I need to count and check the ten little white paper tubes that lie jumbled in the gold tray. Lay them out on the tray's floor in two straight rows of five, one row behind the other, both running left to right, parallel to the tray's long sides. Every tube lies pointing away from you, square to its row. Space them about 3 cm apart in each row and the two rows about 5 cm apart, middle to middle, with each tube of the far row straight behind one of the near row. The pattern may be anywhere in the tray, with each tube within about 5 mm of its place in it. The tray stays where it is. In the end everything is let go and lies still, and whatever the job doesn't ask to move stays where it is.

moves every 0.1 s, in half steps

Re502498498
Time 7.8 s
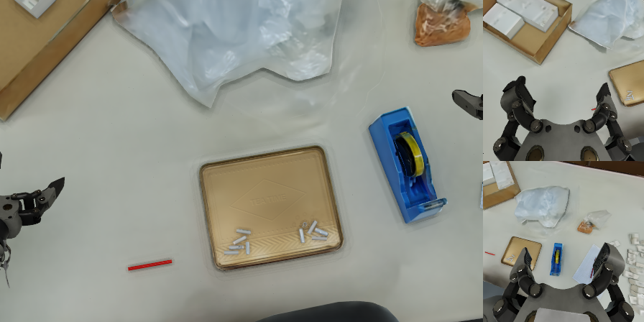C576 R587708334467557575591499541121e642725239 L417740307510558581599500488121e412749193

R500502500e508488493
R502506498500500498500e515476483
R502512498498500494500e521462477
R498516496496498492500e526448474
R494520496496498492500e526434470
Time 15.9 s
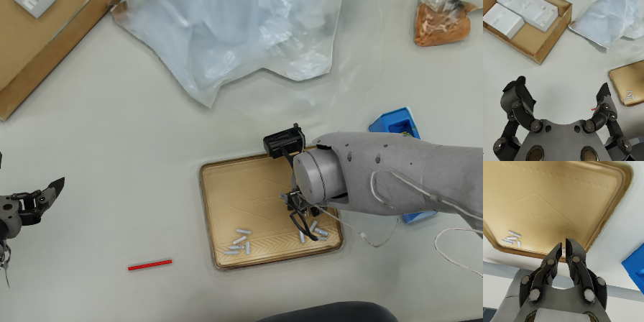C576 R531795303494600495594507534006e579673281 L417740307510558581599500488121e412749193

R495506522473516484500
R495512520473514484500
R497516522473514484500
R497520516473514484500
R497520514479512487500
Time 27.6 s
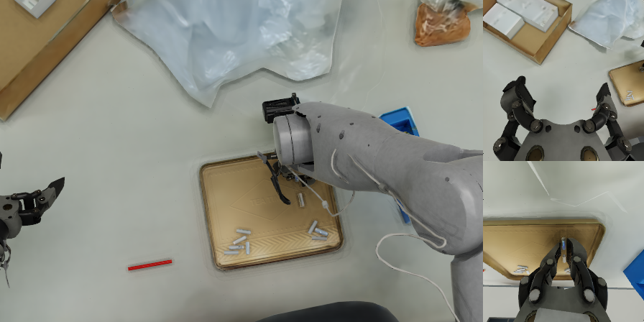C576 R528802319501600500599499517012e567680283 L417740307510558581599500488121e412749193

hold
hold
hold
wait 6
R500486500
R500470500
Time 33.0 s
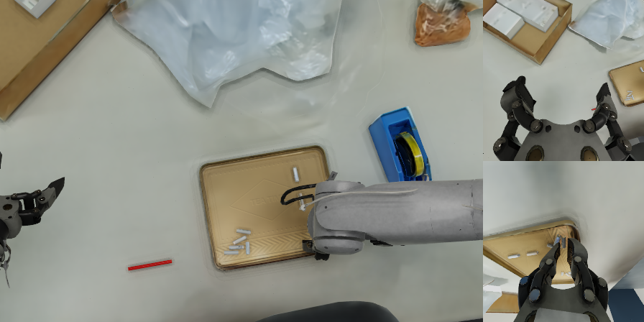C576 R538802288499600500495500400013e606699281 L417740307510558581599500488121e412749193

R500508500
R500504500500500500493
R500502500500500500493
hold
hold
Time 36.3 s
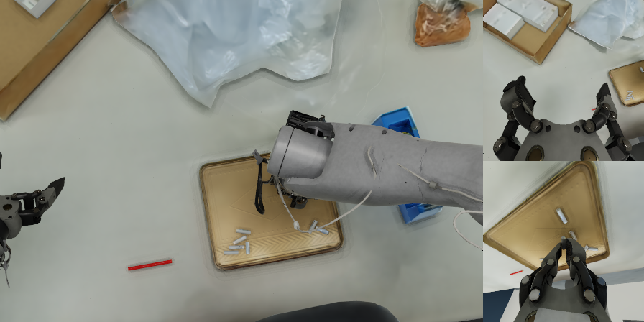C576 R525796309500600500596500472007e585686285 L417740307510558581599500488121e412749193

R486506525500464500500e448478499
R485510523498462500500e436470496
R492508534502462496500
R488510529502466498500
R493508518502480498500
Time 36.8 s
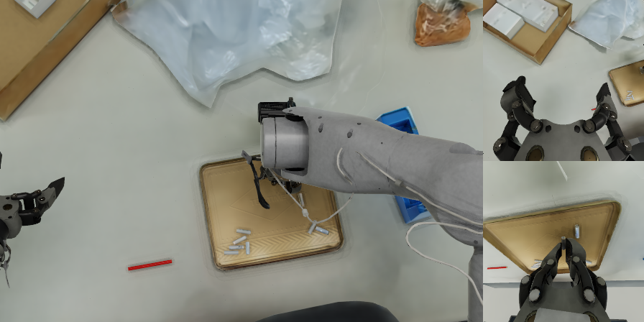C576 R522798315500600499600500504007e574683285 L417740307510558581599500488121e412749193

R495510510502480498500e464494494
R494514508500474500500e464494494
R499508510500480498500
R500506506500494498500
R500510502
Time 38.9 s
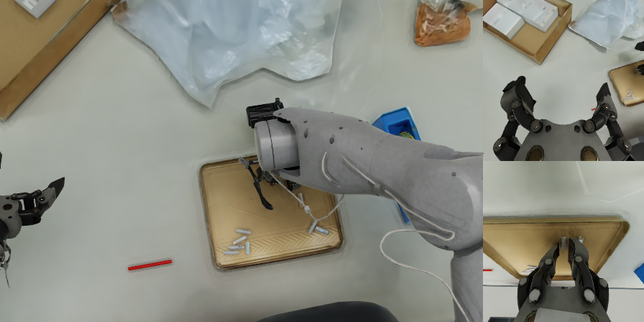C576 R521803317501600499599499517017e568684284 L417740307510558581599500488121e412749193

R500468500
R506462492502486498500
R513468481504474496500
R522476467502470494500
R529480460502466494500
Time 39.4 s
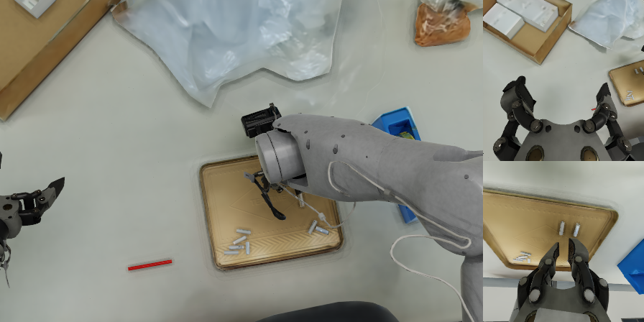C576 R524796312503600502593496535017e569676282 L417740307510558581599500488121e412749193

R533486458504466494500
R533492458504466494500
R533496456504466492500
R533498456504466492500
R531498454502466494500
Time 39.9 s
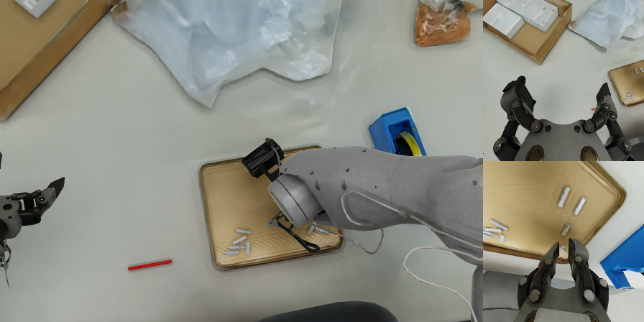C576 R531795303507599508579490560017e570668279 L417740307510558581599500488121e412749193

R531498456502466494500
R520498473502480496500
R517496477502484496500
R517496477502480496500
R520498473500480494500
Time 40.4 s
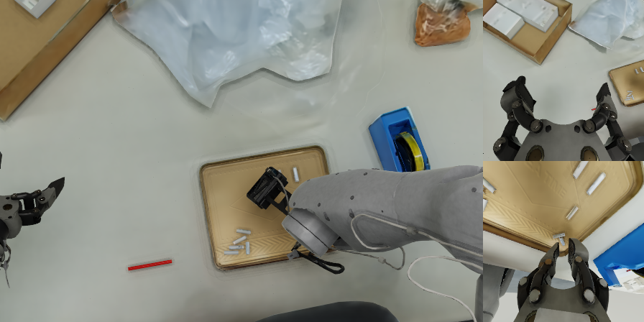C576 R537795294508599512562485577017e570664276 L417740307510558581599500488121e412749193

R513498483502488496500
R509498487502486498500
R511496487502480496500
R511496487502482496500
R506496492502490498500
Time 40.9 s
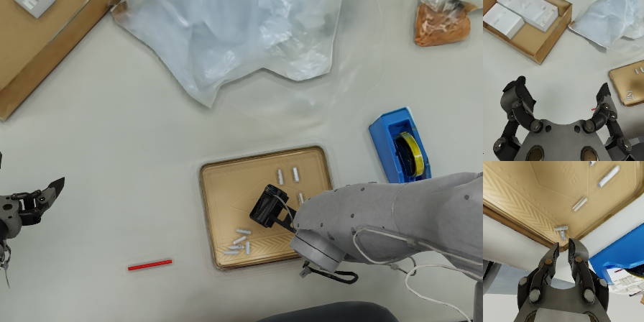C576 R539794291509598515551483584017e568661275 L417740307510558581599500488121e412749193

R504502496
R502508500
R502512500
R502512502
R502506502
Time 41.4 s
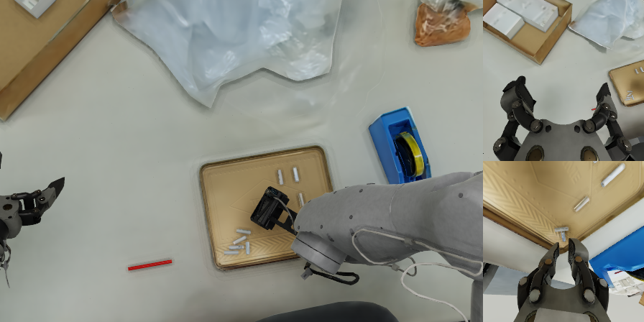C576 R539796291509598515550482585017e568663276 L417740307510558581599500488121e412749193

hold
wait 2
R502516502
R506532506
R506532502
R504522500
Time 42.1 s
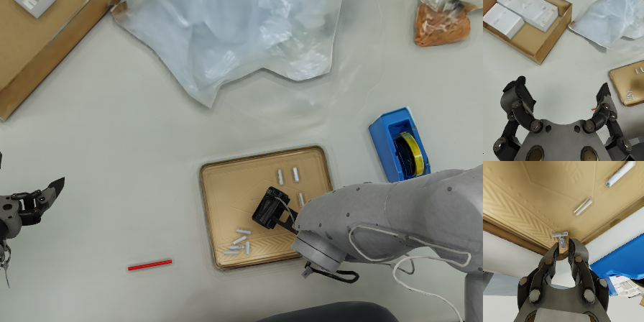C576 R540801292509598515550482585017e567666277 L417740307510558581599500488121e412749193

R500514500
R500508500
R500504500500500500489
R502500500500500500489
hold
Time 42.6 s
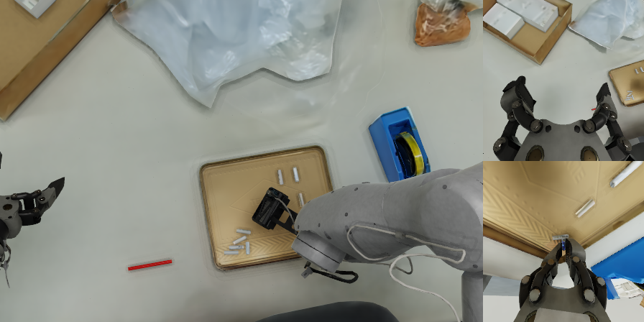C576 R540803292509598515550482585006e566668278 L417740307510558581599500488121e412749193

hold
hold
hold
R500490500500500500506
R498482498
R496470494498514502500
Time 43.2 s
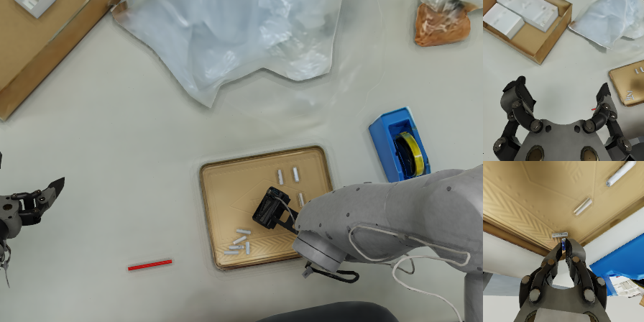C576 R540800291509598515552482584006e567666277 L417740307510558581599500488121e412749193

R495460492496528504500
R494472500498518504500
R496490502
hold
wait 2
R492498504498512502500
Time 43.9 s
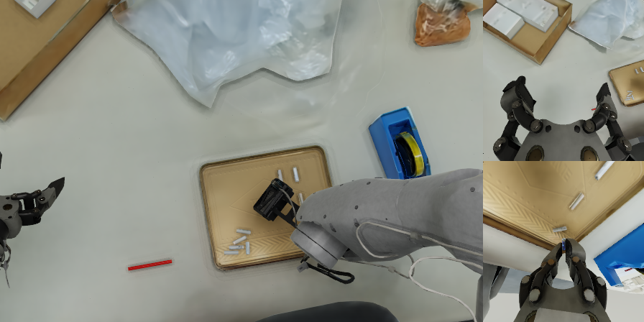C576 R539796291509599512561485577006e570664277 L417740307510558581599500488121e412749193

R485498511498524504500
R474498524498532506500
R468498526496534506500
R464500530496536508500
R466502530496536508500
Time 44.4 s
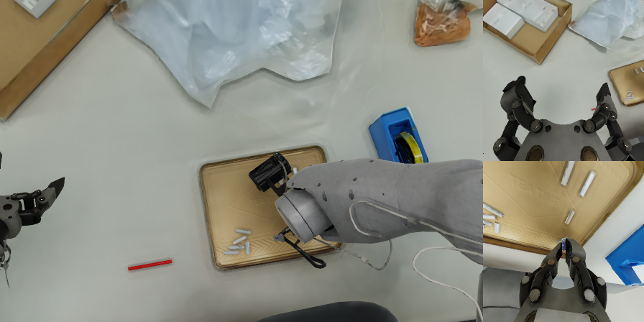C576 R533795297507600506582491556006e572668279 L417740307510558581599500488121e412749193

R466502530496534506500
R466502528496534506500
R466506528498534508500
R470510524498530506500
R479510517498520504500
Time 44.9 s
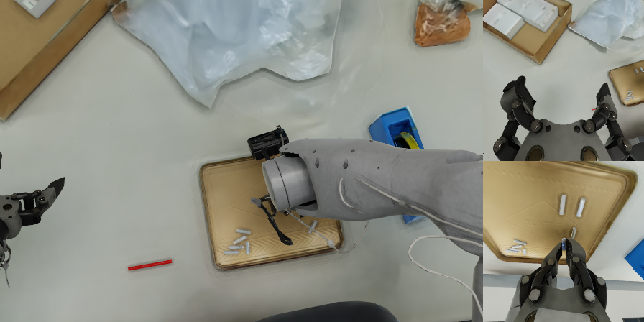C576 R525796303503600502595497531006e573674282 L417740307510558581599500488121e412749193

R485514511498518504500
R487518509498520504500
R490518507498518504500
R494510506498510502500
R498510502
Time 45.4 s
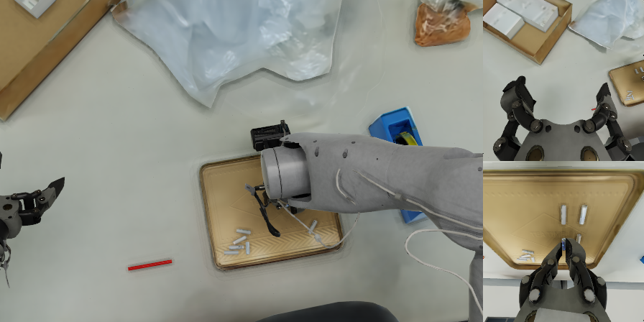C576 R523799305501600500598500518006e573679283 L417740307510558581599500488121e412749193

R500512500
R500514500
R500514502
R500510500
R500506500
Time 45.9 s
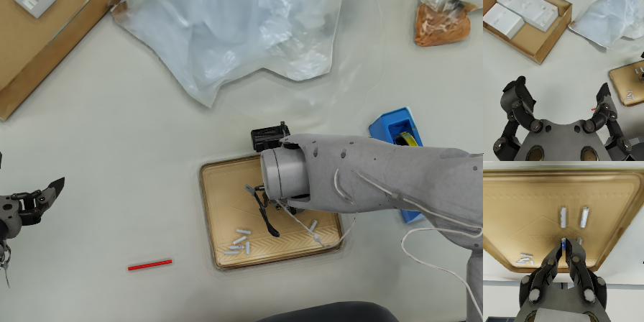C576 R523802305501600499598500518006e572681284 L417740307510558581599500488121e412749193

R500506500
R500506500500500500514
R500504500500500500511
R500502502502500500506
hold
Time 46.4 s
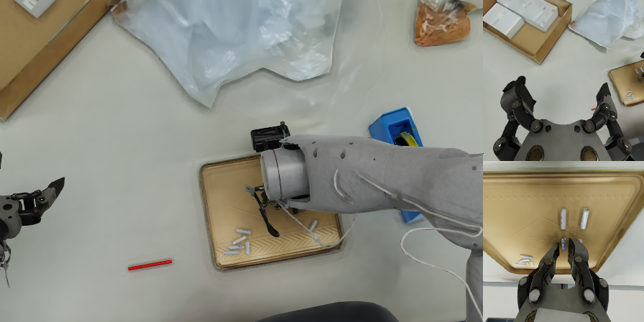C576 R523802306500600500598500518016e572681284 L417740307510558581599500488121e412749193

hold
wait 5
R500486500
R500472500
R502464498500514500500
R508466493500526500500
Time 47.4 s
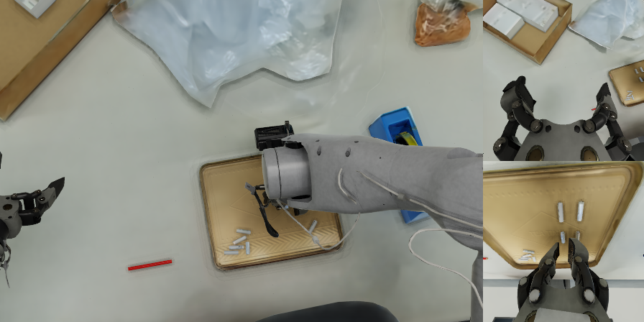C576 R524798304501600500599499511016e574678283 L417740307510558581599500488121e412749193

R515474487500530502500
R521480481500532502500e523474491
R523488477500532500500e515472491
R527494482502530498500
R525498480500532500500
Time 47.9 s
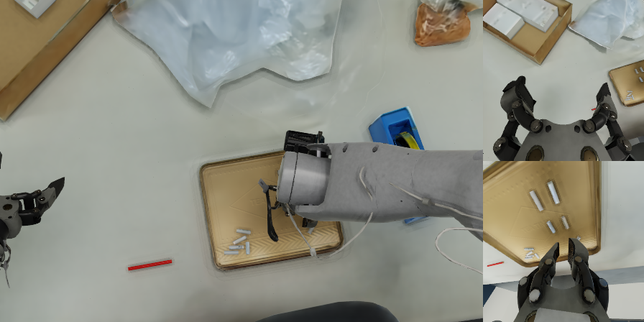C576 R529795300501600499599499484016e580674282 L417740307510558581599500488121e412749193

R525498480500534500500
R523496479502530500500e505476490
R519496483502524502500e497472490
R519496491502518498500
R512496493500522498500
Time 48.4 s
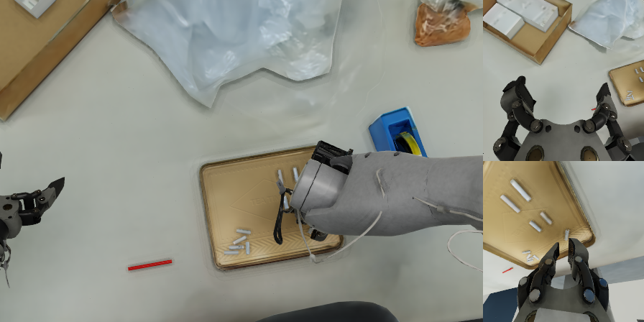C576 R534795294501600499590499457016e583670280 L417740307510558581599500488121e412749193

R508494493500522500500
R506494496502516502500
R504502500502506500500
R502508502
R500512502
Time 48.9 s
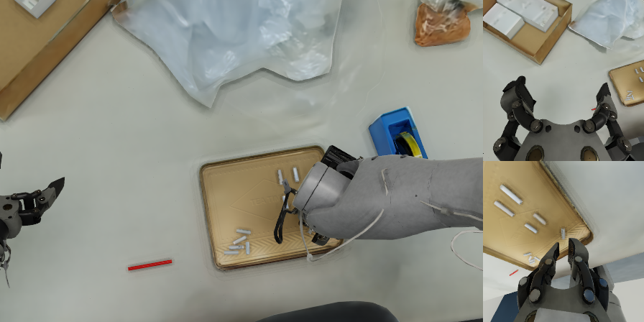C576 R535795293501600499586499449016e583670280 L417740307510558581599500488121e412749193

R500510504
R500506504
R500502504
R500500504
R500500506
R500500504
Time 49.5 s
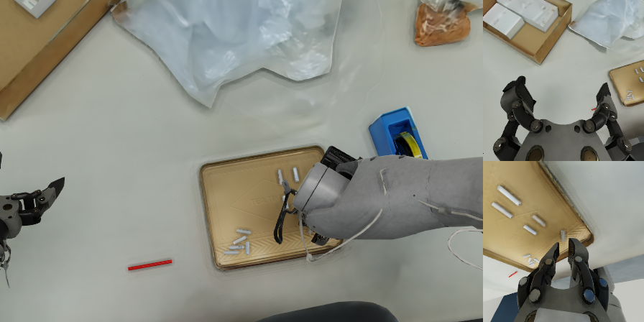C576 R536796293501600499586499449016e583671281 L417740307510558581599500488121e412749193

hold
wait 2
R498518502
R498536502
R502534498
R502522498
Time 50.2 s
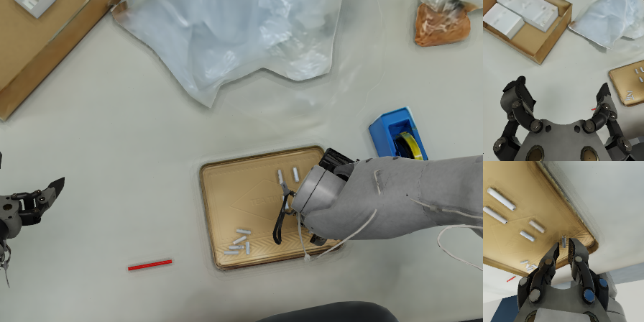C576 R535802293501600500586499449016e582675282 L417740307510558581599500488121e412749193

R500512500
R500508500
R500504500500500500490
R500502500500500500490
hold
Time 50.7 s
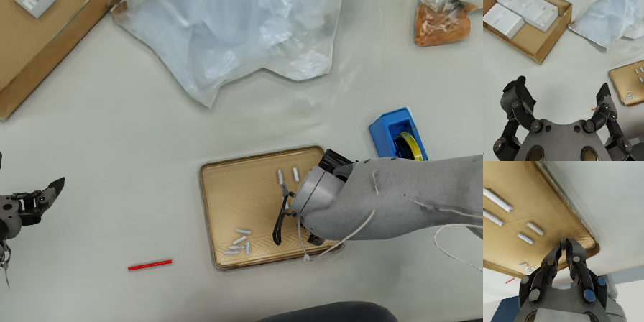C576 R535803293501600500586499449007e581676283 L417740307510558581599500488121e412749193

hold
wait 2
R500490500
R500482500
R500466500500486502500
R500458500500472502500
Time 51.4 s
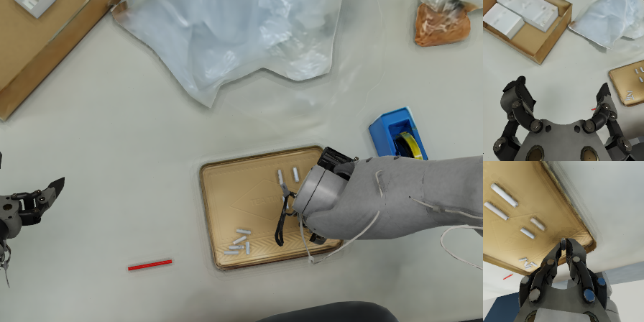C576 R536799293500600500590500456007e582673282 L417740307510558581599500488121e412749193

R498470502500482500500
R498488500
R498498498
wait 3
R487496511498488500500
R476496525498476500500
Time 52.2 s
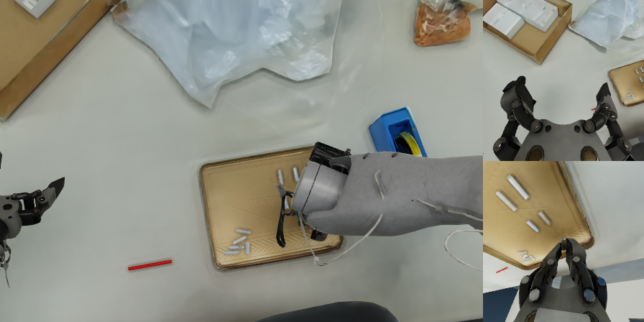C576 R534796295501600499594499466007e581671281 L417740307510558581599500488121e412749193

R459498542502472502500
R453498547502470500500
R466500532500482500500e454500499
R466502534500482500500e450502497
R461502548502472498500
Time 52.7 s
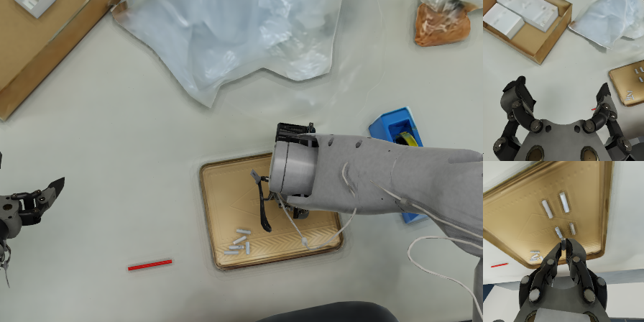C576 R524795305500600499599500489007e572673281 L417740307510558581599500488121e412749193

R468500538502480500500
R472506530500482500500
R470510534500480500500
R468508534502482500500
R481506519500488500500
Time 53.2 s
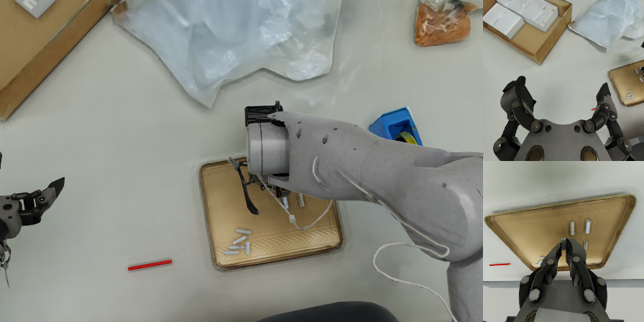C576 R516796313500600500600500506007e563678281 L417740307510558581599500488121e412749193

R487512513500488500500
R489518513500486498500
R489520511500486498500
R489516509500488500500
R496510506500494500500
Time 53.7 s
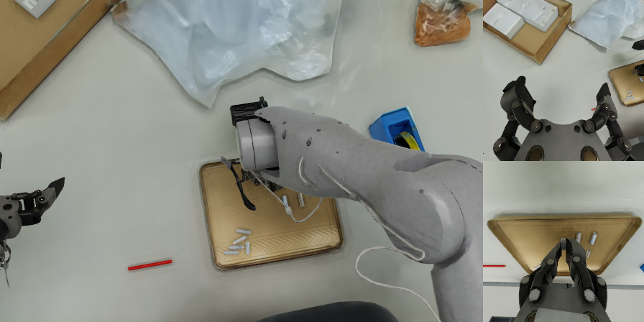C576 R513799316500600500599500517007e559681281 L417740307510558581599500488121e412749193

R500510502
R500514500
R500514500
R500514500
R502510500
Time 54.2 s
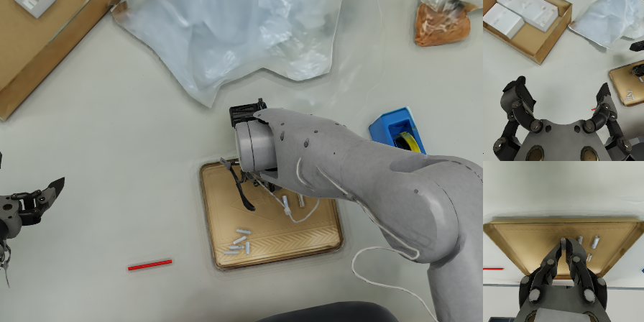C576 R513802316501600500598500517007e558683282 L417740307510558581599500488121e412749193

R502508500
R502506502
R500506502500500500506
R500504500500500500506
hold
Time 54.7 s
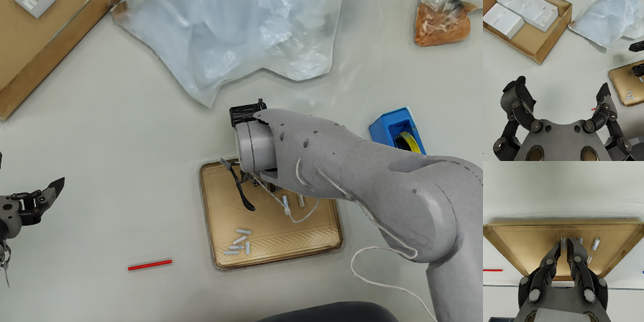C576 R513803316500600500599500517012e558684282 L417740307510558581599500488121e412749193

hold
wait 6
R500484500
R500468500
R493456480500504500500
R487456457500508500500
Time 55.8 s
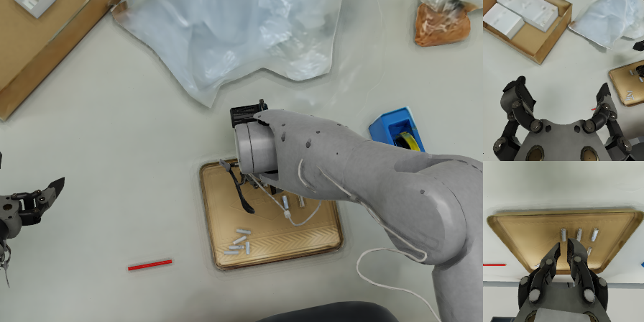C576 R513797313501600499599499515012e559680281 L417740307510558581599500488121e412749193

R480472439500508502500
R480486435500508502500
R480494429500506500500
R480494431500506500500
R482496435498506500500
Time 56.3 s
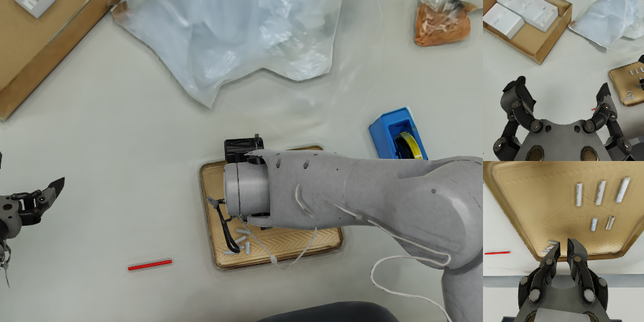C576 R508795298500600500600500508012e560674279 L417740307510558581599500488121e412749193

R485496445
R487496457500502500500
R491498475e485488489
R493496480500504500500e485486489
R495494482
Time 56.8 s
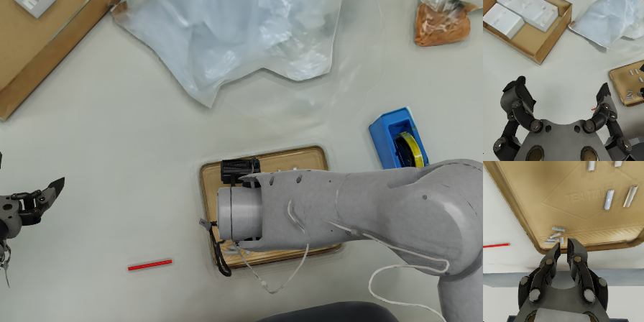C576 R506795287500600499600500504012e558672278 L417740307510558581599500488121e412749193

R495496480500502500500
R495496484500504500500
R495496488
R496496492
R498502496
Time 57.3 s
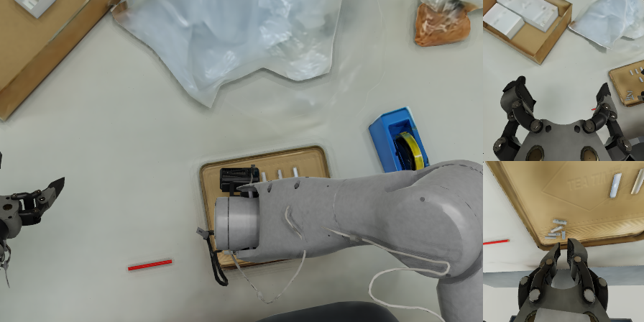C576 R505794284500600499600500502012e557672277 L417740307510558581599500488121e412749193

R498506500
R498510500
R498510502
R500506502
hold
